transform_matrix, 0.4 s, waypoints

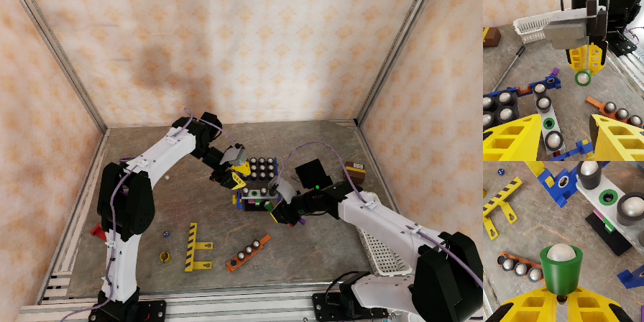R 238 -114 131, 20 59 -78, 76 -59 -26, 7. L 320 -22 202, -33 -80 -49, -93 37 1, 41. Camera -119 16 833, 62 -4 -78, -5 -100 2
right matrix: 0.616 0.763 0.196 0.238 0.549 -0.594 0.588 -0.114 0.565 -0.255 -0.785 0.131; gripper: 0.007
left matrix: -0.172 -0.929 -0.329 0.320 -0.464 0.371 -0.805 -0.022 0.869 0.014 -0.494 0.202; gripper: 0.041

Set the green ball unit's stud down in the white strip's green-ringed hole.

right matrix: 0.367 0.901 0.233 0.279 0.503 -0.403 0.764 -0.083 0.782 -0.163 -0.601 0.152; gripper: 0.000
left matrix: -0.167 -0.931 -0.324 0.320 -0.467 0.364 -0.806 -0.020 0.868 0.017 -0.496 0.203
